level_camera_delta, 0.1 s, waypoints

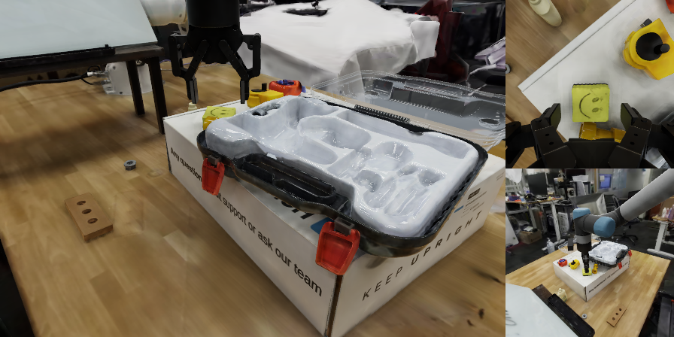R -57 172 525, 0 100 -1, 100 0 -5, 70. Camera 331, 0 51 86, 100 1 0

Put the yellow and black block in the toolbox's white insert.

R500514499500500500499
